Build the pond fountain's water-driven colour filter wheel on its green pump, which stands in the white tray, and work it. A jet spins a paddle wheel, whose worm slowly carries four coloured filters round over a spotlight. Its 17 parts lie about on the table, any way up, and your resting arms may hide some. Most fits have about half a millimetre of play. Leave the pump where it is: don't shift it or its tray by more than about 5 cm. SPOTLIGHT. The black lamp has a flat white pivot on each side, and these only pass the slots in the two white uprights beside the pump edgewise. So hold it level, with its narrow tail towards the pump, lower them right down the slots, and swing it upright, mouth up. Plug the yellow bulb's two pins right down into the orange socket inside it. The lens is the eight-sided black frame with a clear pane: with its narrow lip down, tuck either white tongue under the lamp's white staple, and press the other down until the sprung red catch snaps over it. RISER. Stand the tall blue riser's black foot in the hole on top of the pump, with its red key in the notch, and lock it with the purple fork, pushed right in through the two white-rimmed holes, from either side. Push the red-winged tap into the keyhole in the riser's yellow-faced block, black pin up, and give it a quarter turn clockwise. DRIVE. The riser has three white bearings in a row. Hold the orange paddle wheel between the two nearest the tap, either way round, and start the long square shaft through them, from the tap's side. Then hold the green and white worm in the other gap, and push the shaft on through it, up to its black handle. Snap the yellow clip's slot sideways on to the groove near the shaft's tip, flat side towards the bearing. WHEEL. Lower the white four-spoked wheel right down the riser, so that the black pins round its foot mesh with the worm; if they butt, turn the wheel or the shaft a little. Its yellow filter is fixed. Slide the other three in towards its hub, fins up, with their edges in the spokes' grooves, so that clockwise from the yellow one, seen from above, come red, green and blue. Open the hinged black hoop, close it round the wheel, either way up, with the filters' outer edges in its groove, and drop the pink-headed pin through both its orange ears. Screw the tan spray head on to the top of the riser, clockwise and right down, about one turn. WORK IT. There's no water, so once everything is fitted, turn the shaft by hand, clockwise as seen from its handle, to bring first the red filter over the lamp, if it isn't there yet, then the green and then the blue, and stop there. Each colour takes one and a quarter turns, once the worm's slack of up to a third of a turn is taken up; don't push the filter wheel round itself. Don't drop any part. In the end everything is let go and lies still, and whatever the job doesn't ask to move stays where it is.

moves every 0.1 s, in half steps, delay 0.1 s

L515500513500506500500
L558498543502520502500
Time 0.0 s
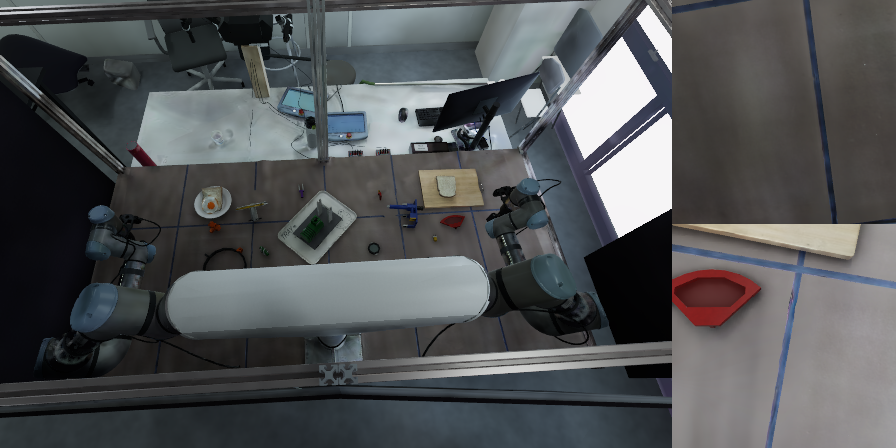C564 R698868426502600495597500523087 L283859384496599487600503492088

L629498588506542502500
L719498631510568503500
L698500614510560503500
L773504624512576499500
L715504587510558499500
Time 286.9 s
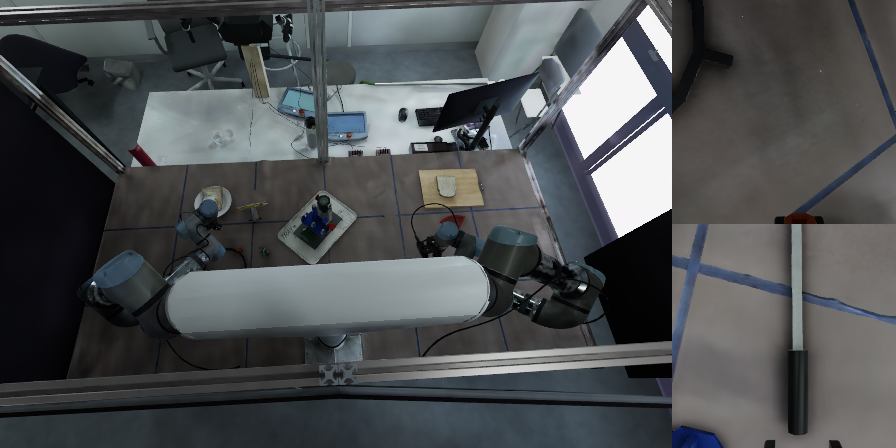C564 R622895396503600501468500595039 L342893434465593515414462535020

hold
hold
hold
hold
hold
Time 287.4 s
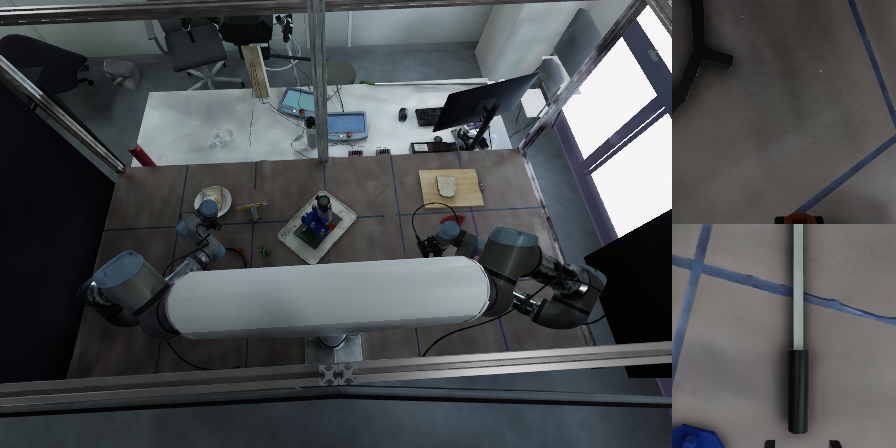C564 R623895396502600501468500595039 L342893434465593515414462535020

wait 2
R492506498
R488510495
R482514493
R476516493
R474516492
R472518492502500500500
R472518492
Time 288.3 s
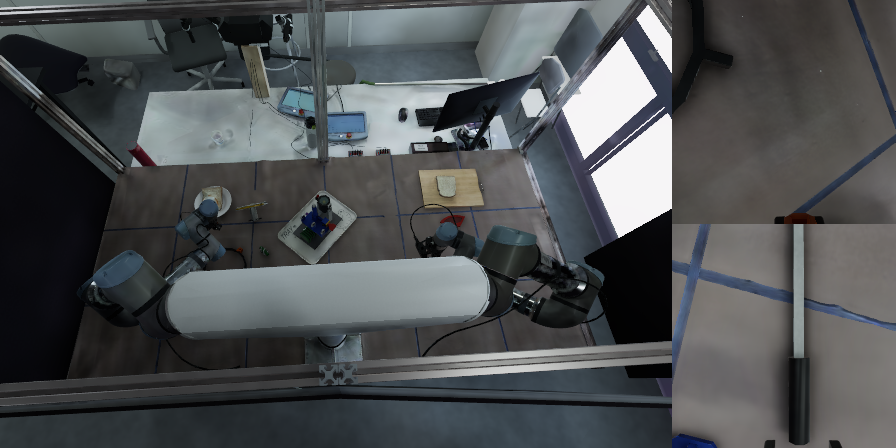C564 R620898395503600501468500595039 L342893434465593515414462535020

R472518492
R474518492
R474518492
R475518490
R473518490
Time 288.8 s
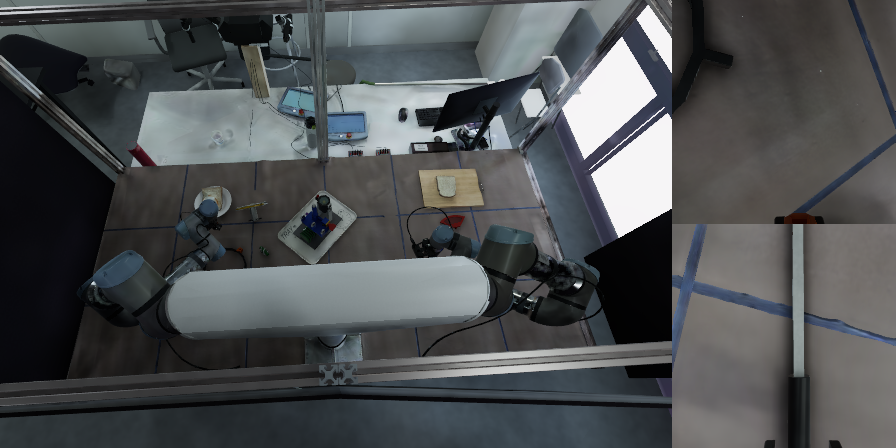C564 R616900394503600502468499595039 L342893434465593515414462535020

R473518490
R472518492
R478520495
R484522495
R490522497
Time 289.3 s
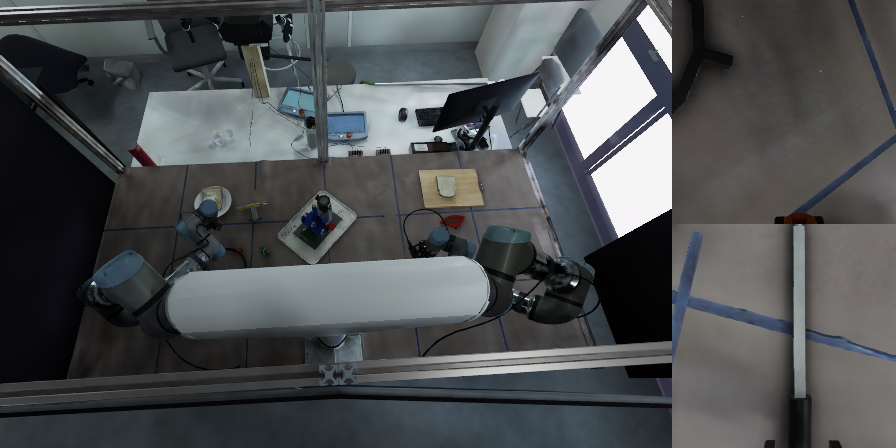C564 R613903393503600502468499595039 L342893434465593515414462535020

R494524498
R496520500
R496518500
R496518500
R496516500
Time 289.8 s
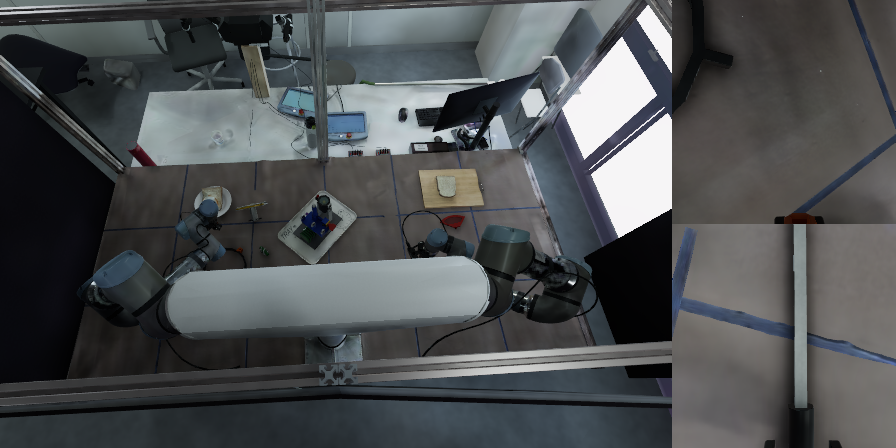C564 R613906393503600502468499595039 L342893434465593515414462535020

R496512500
R496512500
R496512500
R498512500
R498512500
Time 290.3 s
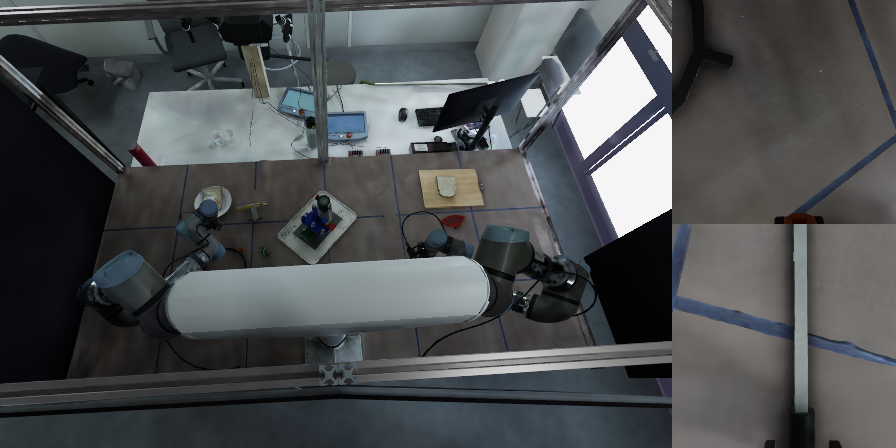C564 R613908393503600502468499595039 L342893434465593515414462535020

R498510500
R496508500500500500486
R496508500500500500486
R496508500500500500486
R496508500
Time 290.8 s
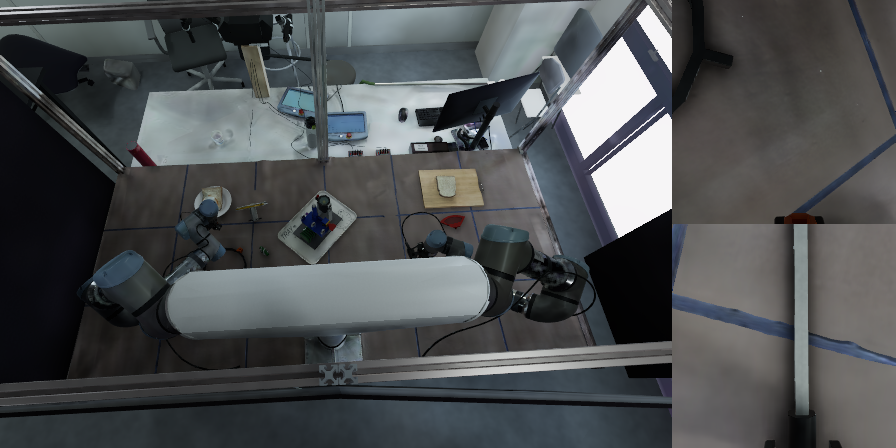C564 R613909393503600502468499595031 L342893434465593515414462535020

R496508498500498500494
R496508498
R496508498
R496508500
R496508500
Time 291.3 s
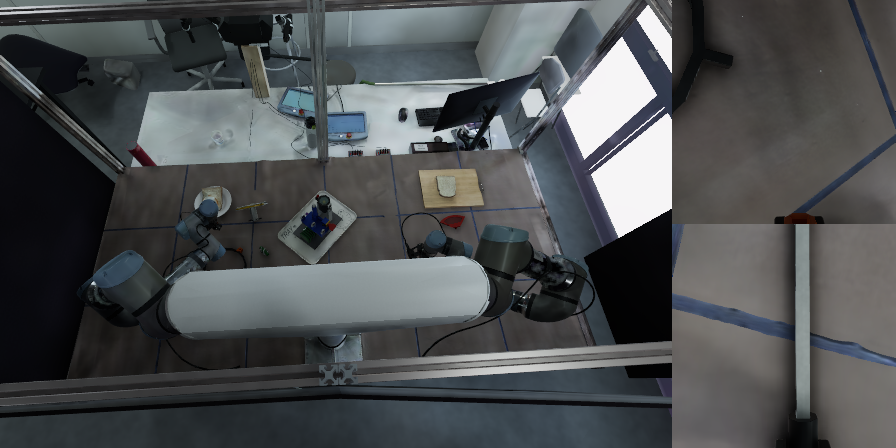C564 R613911393503600502468499595025 L342893434465593515414462535020

R496508500
R496508500
R496506500
R496504500
R496502500
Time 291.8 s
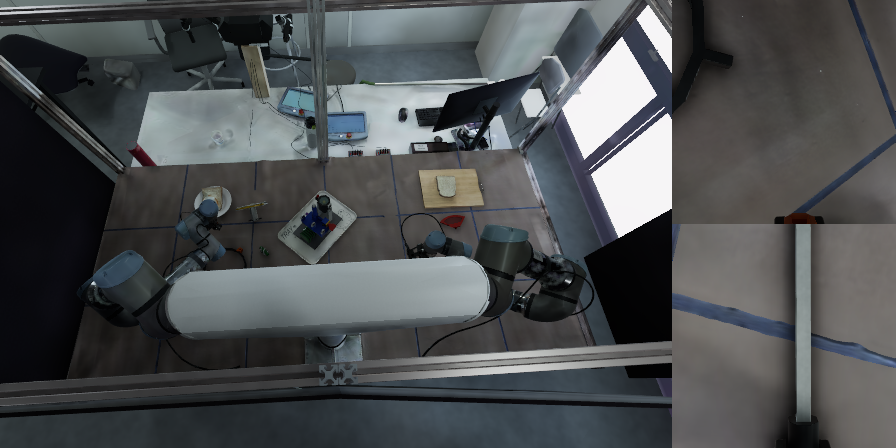C564 R613912393503600502468499595025 L342893434465593515414462535020

hold
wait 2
R500500500500500500475
R500500500500500500475
R500500500500502500475
hold
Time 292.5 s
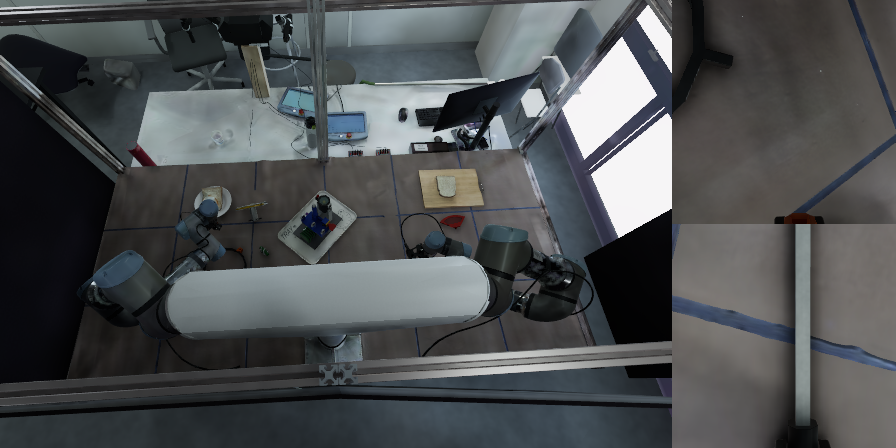C564 R613912393503600502468499595019 L342893434465593515414462535020

R500500500500500500480
R502500500500500500481
R502500500500500500481
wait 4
R502474500
R502448500
R500404500
R498370500
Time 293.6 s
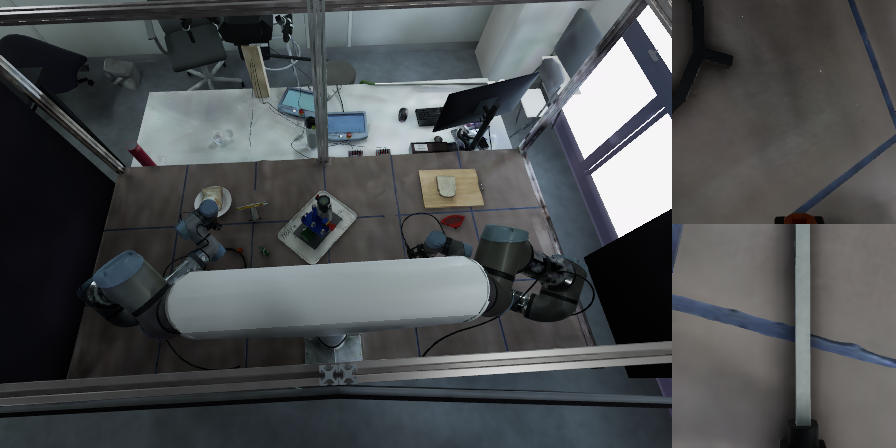C564 R613906393503600502468499595019 L342893434465593514414462535020

R498388500
R498418498
R498450498
R498474498
R498486500
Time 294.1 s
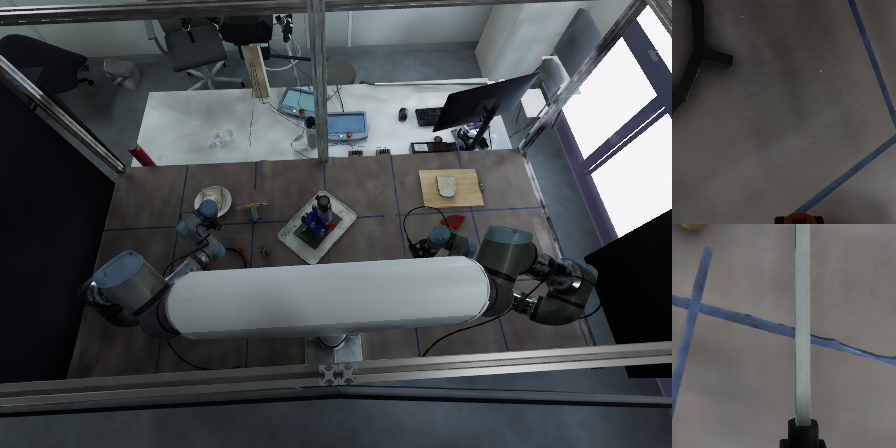C564 R613895393503600502468499595019 L342893434465593514414462535020

R498494500
hold
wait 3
R494502502500502500490
R476502505500508502490
R450502507500516502490
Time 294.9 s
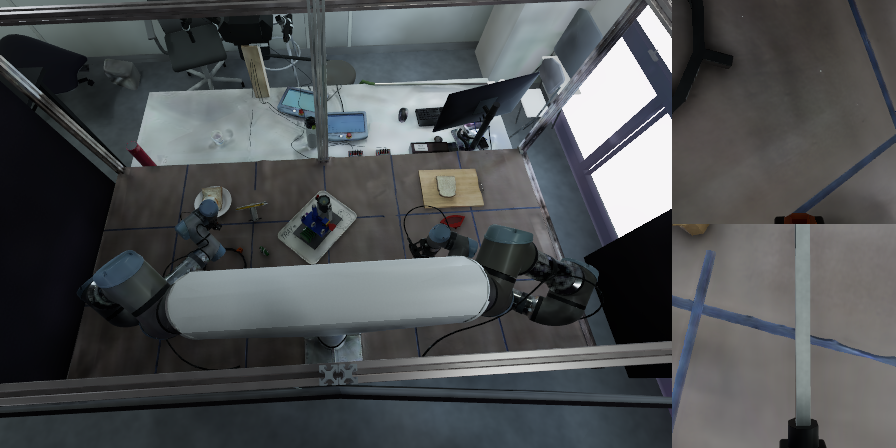C564 R612894393503600502468499595019 L342893434465593514414462535020

R415502511498528504490
R379500511498538506490
R345496511496550506490
R317490509494558508490
R293480504492566508490
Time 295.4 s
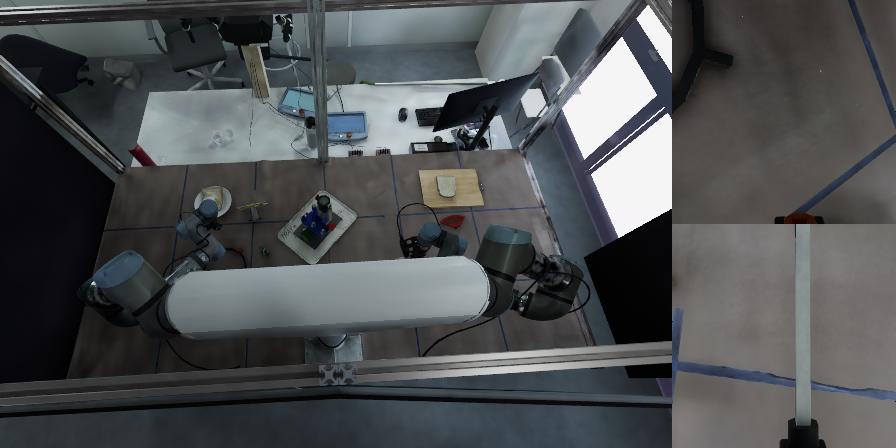C564 R596894395500600500486500599019 L342893434465593514414462535020

R278470497490570507490
R268458490490574507490
R265448482488576505490
R267438474488576505490
R277430469488574503490
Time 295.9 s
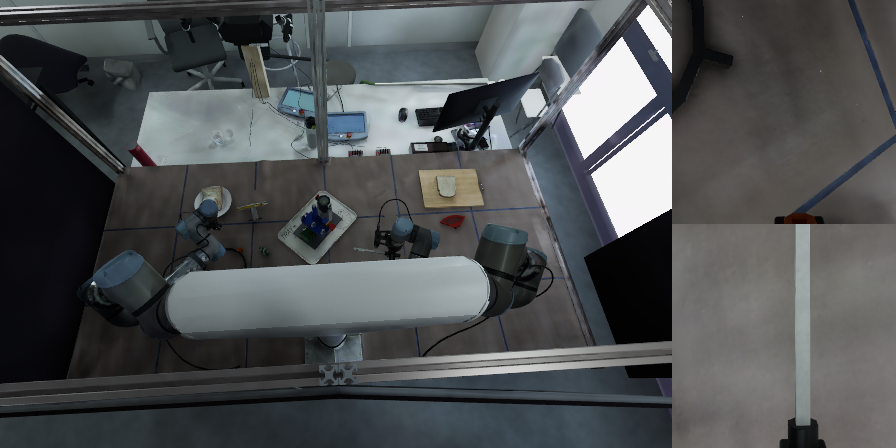C564 R559887394495600496527506596019 L342893434465593514414462535020

R294426464488568503490
R316426461488562501490
R342430463488554501490
R372440466490544501490
R405456474492532502490
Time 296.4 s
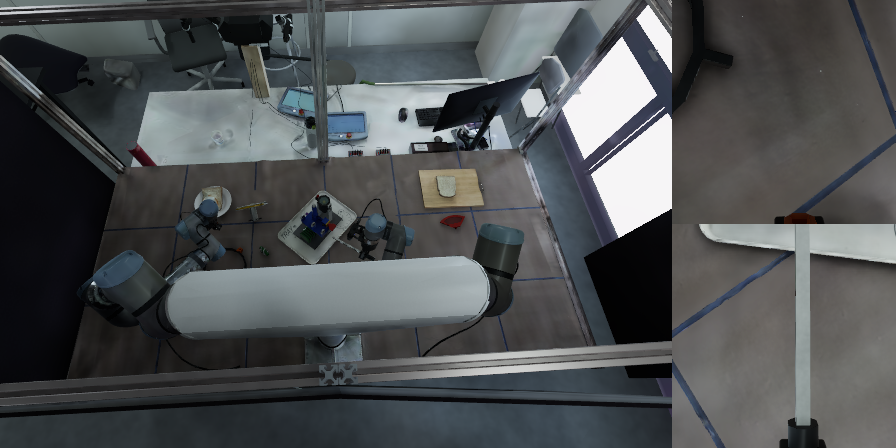C564 R534877390492599492554511584019 L342893434465593514414462535020

R439472482496522500490
R465484488498512500490
R482492493498506500490
R490498495
R496500498
